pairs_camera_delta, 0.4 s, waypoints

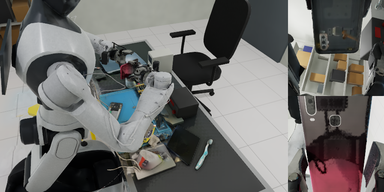R -75 -142 1171, -64 -38 67, -3 88 47, 80. L -79 -181 1225, 63 43 -65, -10 87 48, 94. Camera 909, 0 -75 -66

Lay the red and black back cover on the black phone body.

R: position x=-1 y=+45 z=+9 rotation rx=-5.5 ry=+9.6 rz=-23.7 grip=-14 | L: position x=-32 y=-12 z=+14 rotation rx=+0.0 ry=+0.0 rz=+0.2 grip=+1
